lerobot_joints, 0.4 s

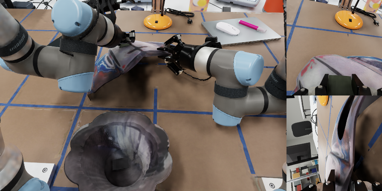R joints 99 -45 134 -245 -57 84, 507 -15 87, 67 66 -34, -33 -15 -93, 22. L joints -101 -114 -137 31 85 -14, 536 118 106, 75 -21 -63, -9 -97 23, 38. Camera -68 11 481, 68 5 -73, 6 -100 -1
{"right_j1.pos": 98.7, "right_j2.pos": -45.4, "right_j3.pos": 133.9, "right_j4.pos": -245.5, "right_j5.pos": -56.7, "right_j6.pos": 84.0, "right_grip.pos": 25, "left_j1.pos": -100.6, "left_j2.pos": -113.8, "left_j3.pos": -136.8, "left_j4.pos": 30.8, "left_j5.pos": 84.8, "left_j6.pos": -14.1, "left_grip.pos": 43}

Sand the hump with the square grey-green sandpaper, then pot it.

{"right_j1.pos": 98.6, "right_j2.pos": -45.4, "right_j3.pos": 134.1, "right_j4.pos": -245.2, "right_j5.pos": -56.6, "right_j6.pos": 83.8, "right_grip.pos": 0, "left_j1.pos": -104.6, "left_j2.pos": -111.4, "left_j3.pos": -131.7, "left_j4.pos": 18.4, "left_j5.pos": 91.0, "left_j6.pos": -14.3, "left_grip.pos": 0}
